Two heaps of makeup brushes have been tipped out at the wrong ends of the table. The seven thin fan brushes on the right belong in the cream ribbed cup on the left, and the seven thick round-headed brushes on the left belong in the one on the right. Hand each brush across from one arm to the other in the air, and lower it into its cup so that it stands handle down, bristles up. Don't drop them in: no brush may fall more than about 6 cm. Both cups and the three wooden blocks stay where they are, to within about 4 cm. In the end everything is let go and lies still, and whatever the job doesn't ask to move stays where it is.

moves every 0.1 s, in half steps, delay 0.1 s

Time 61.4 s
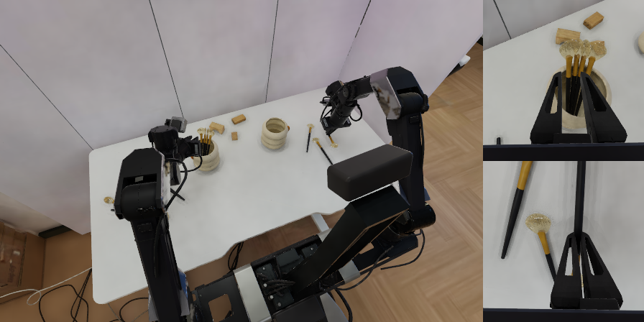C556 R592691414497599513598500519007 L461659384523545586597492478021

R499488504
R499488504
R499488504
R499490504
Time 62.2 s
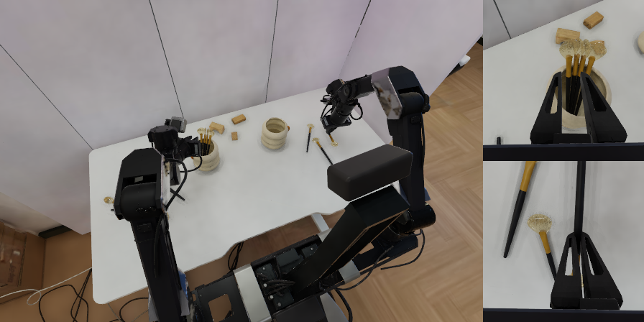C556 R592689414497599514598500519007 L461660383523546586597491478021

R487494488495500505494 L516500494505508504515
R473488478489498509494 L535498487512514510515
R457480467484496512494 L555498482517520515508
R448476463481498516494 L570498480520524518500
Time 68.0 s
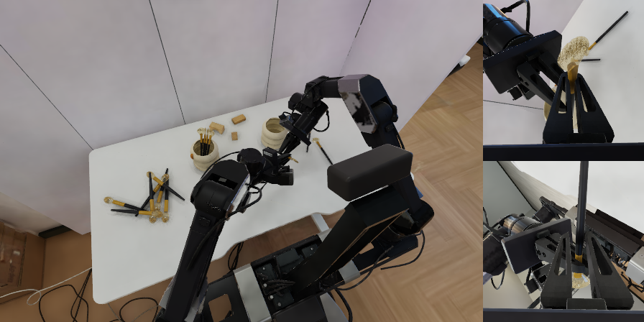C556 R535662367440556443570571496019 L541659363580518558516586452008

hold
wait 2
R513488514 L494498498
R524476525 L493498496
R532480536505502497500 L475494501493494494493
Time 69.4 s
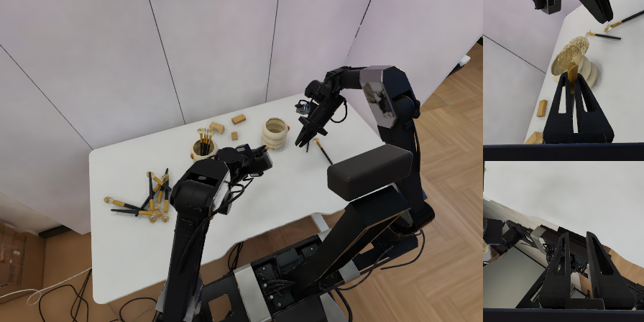C556 R553665379452581466582555517020 L518652369563515576552565444008

R551522527531504486500 L426478519483474481493
R551522527531504486500 L424478518483472481493
R549520524529504485500 L427478517483472481493
R551522525530504483500 L427476517482474483493
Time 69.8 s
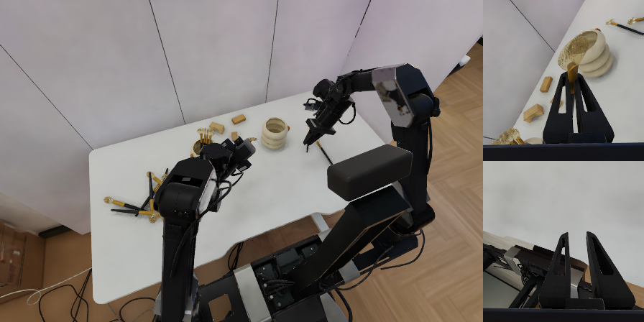C556 R562670385461591486587542525020 L504649373550518585570549448008

R551522525531504484500 L425476517483474481493
R552522523531502486500 L424472520484472481493
R552522523529502485500 L426472521484472481493
R552522523530504483500 L429474524483474481493
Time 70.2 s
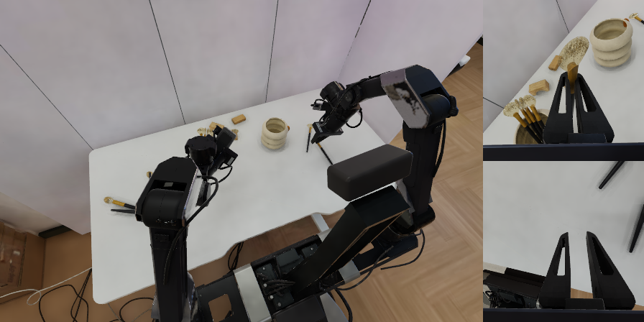C556 R571675390471595507592525531020 L490646376537525590584531456008

R548522522529504485500 L432476527484474481493
R532514513517502490500 L455482521491482487493
R528512510515502492500 L466488524492486490493
R529512514517502492500 L470494527491486489493
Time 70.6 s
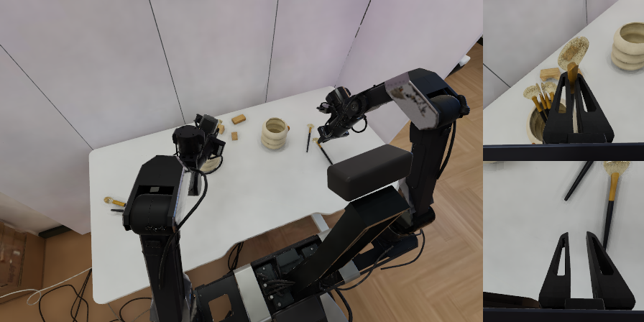C556 R578678394479595522594513533020 L481643380528530591592518466008

R530512510515502492500 L469492529492486492493
R526510509512502493500 L475498524493488494493
R521508508510502494500 L481500522493492494493
R519506507508502494500 L486502519495494495493
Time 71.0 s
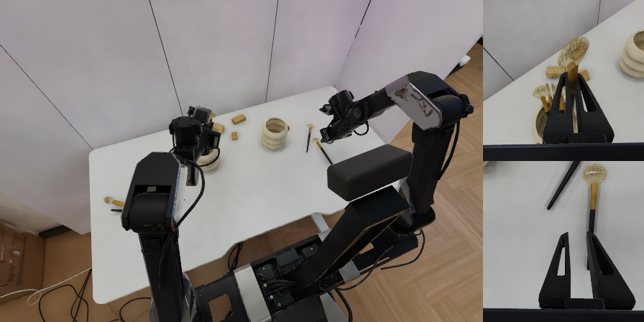C556 R582680396483594531594506533020 L477642385522533592595512473008

R517504507507502496500 L487500517497494495493
R515504506507502496500 L489502516497494497493
R515504506507502496500 L490502514497494497493
R513504506505500495500 L490502514497496497493
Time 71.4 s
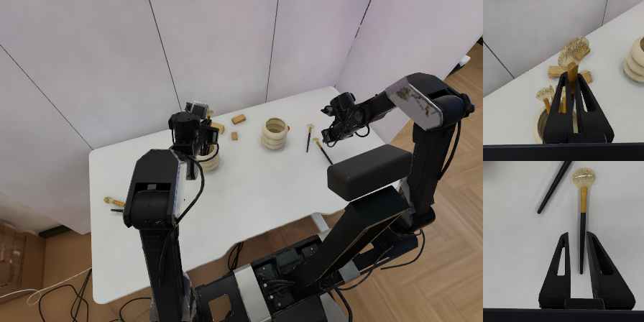C556 R584681397486592536595502532020 L475642388520534592597508476008

R512502503 L493502510
R510500503 L494502507
R508500502 L495502503
R506500502 L496502501
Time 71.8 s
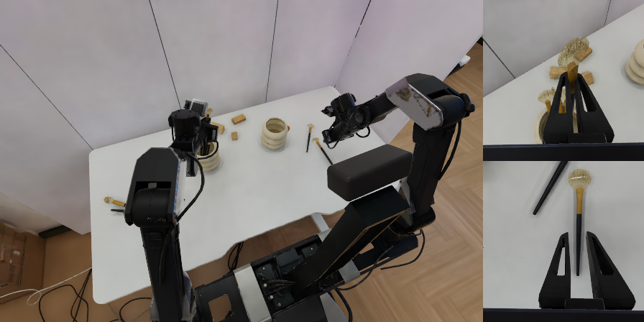C556 R585681397487592536595501532020 L474642389519535592597508477008

R506500502
R506500502
R504500501
hold
hold
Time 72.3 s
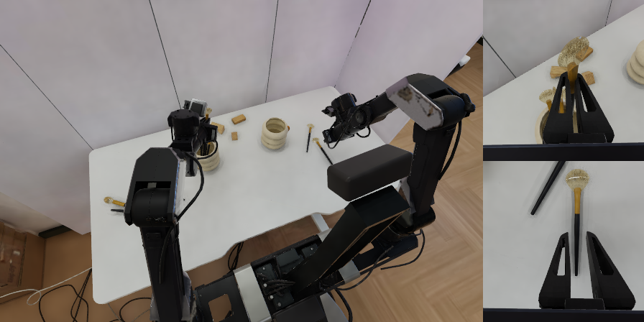C556 R585681397487592537595500532020 L474642389519535592597508477008

hold
R502514499494500498500 L502518499498498499493
R505528497487500496500 L502538499496498501493
R505546495477500492500 L505564497491500504493
R504556495472500490500 L505578495488500505493
R501556496473500493500 L507578496490500506493
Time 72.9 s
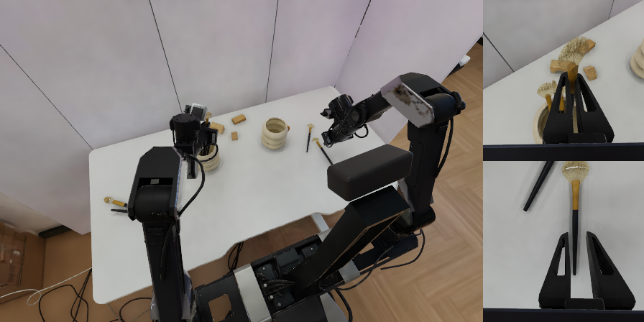C556 R586688396492596525595499532020 L473651389517539591597507478008

R502554501477500494500 L507574496493500504493
R499544502485500496500 L507566496493500504493
R497538503492500498500 L505562495491500504493
R498532501 L507550498493502504493
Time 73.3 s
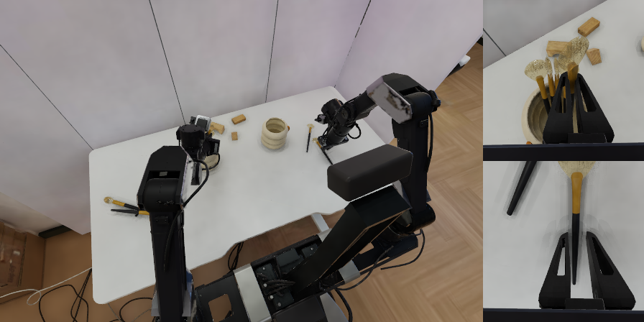C556 R587697396496599514595499532020 L474664389516544589597508478008

R497530503 L505542497495500503493
R498520501498500501480 L505524497498500501515
R499510498498500501480 L507510498499502502515
R497510495498498501492 L506500500499502502512
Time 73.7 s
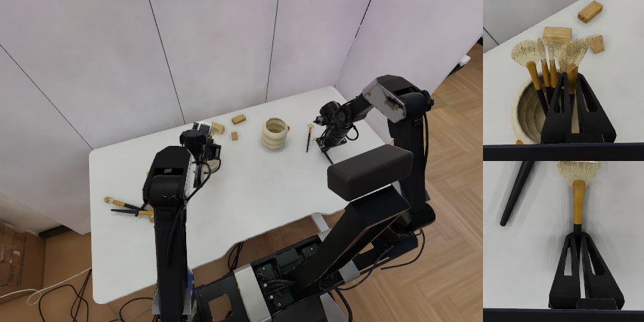C556 R587699398496599515595499532007 L474670389515546587597509478020

R497510495498498501494 L506500500
R498510493498500501494 L505500497
R498510493496500501494 L504498499
R498510493
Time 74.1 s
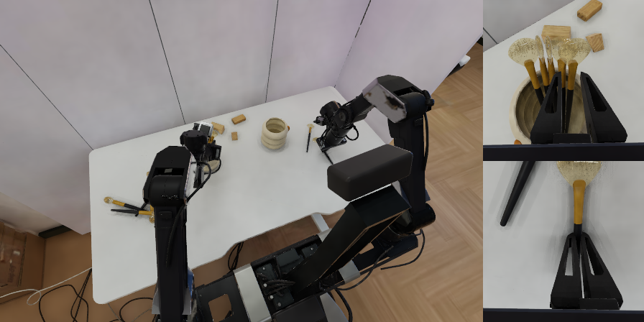C556 R587699398495599516595499532007 L474670389515547587597509478022

R497498495 L501488490
R497486495 L499478481
R497466495 L494466469
R498450499 L491460464
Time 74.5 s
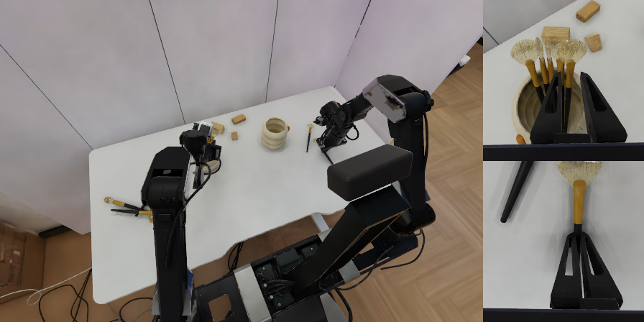C556 R587698396496599512595500532007 L474667386516546587597510478022

R494446507 L491464466
R494454507 L490468470
R497474503 L493484481
R497486503 L496496493
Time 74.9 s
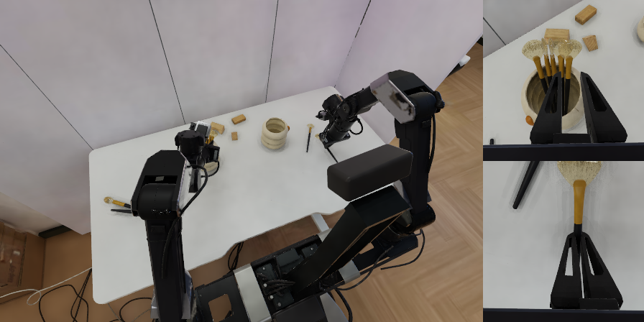C556 R587690397496599513595500532007 L473660381515546588597510478022

R498494501
R498496501 L496504499
R498496501 L496502499
R498496501 L496504499
R498496501
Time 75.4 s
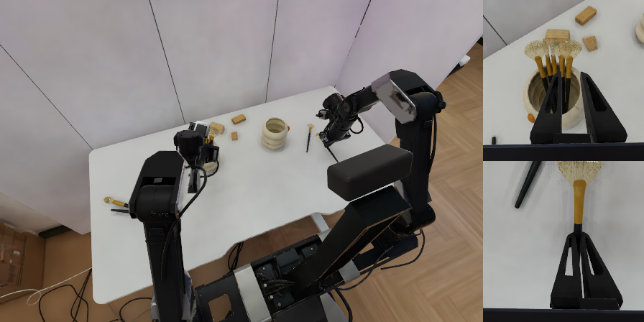C556 R587690397495599513595500532007 L473660380515546588597510478022

R498496501
hold
hold
hold
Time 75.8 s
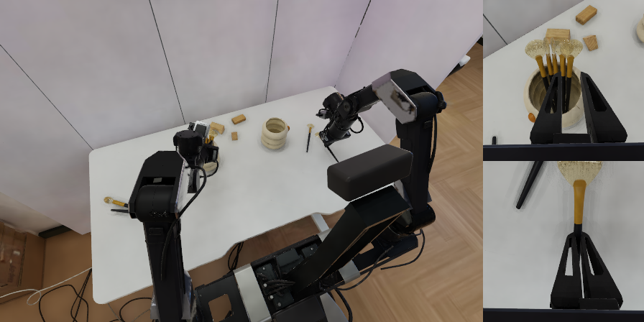C556 R587689397495599513595500532007 L473660380515546587597510478022

hold
R481492493502496509494 L517494498496502491514
R464484486504492516494 L534488497494504484514
R448474477506488522494 L552480498490508476508
R439472473507486527494 L566470500489512472500
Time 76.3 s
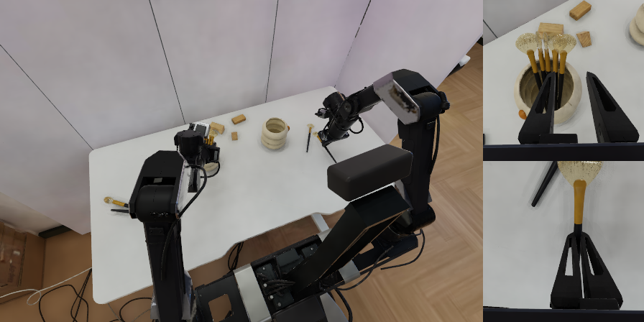C556 R581686395484598515593509536007 L477661379522550584597498475035

R438470470508484529494 L570468501490510470500
R438470470508484529494 L570472501490510470500
R438470470507486529494 L571480499490512470500
R438472470507486529494 L571482499488512470500
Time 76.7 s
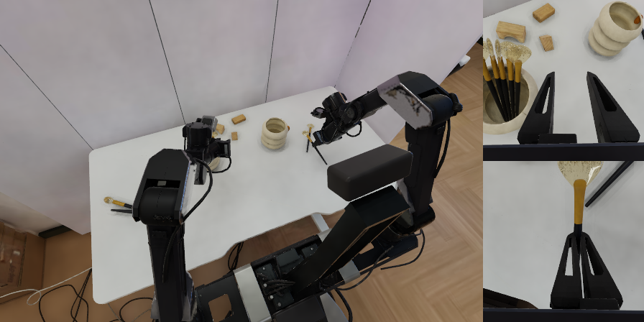C556 R568680390462591517585526546007 L490656379539550577592475470035

R438472470507486529494 L571486497488512470500
R438472470507484527494 L573492497488512470500
R438472470507484527494 L571498497485510471500
R438470470507486529494 L571500497485510471500
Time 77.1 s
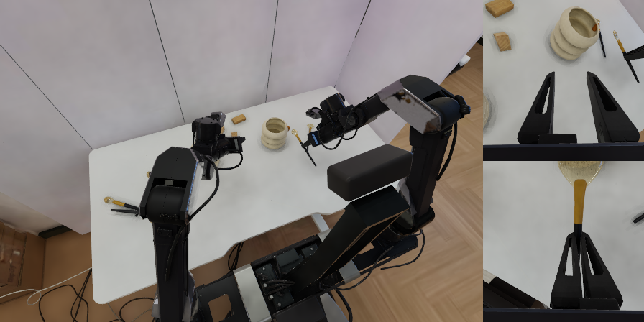C556 R555674385443580517572540556007 L504654378555547569582452467035

R438472470507486529494 L573502497488512470500
R440474471507486527494 L571504497488512470500
R462486479504490516494 L546506498492508483500
R470488481505492514494 L538506498495506486500
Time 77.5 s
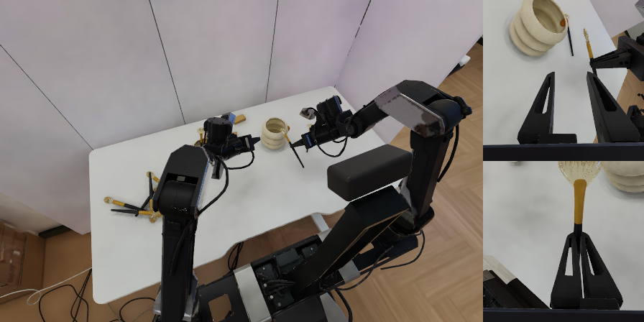C556 R544669380429568514560549564007 L515656377568542561569435467035

R467484483504492516494 L537502500494506484500
R468486481502492515494 L540502499494506484500
R473490486503494513494 L534506499494506486500
R486496492502496507494 L521502498498504493500
